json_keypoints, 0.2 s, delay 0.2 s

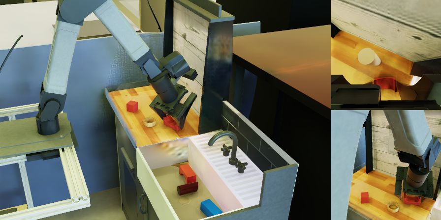R 377 4 110, 50 25 -83, 43 -90 -1, 74. Camera -40 -1031 761, 31 82 -48, 93 -36 0
{"arm": {"points": [317.5, -25.5, 209.4, 357.2, 46.6, 110.2, 397.4, -38.4, 109.1]}}

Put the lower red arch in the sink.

{"arm": {"points": [317.8, -25.5, 209.7, 365.9, 28.8, 110.4, 389.3, -20.3, 109.7]}}
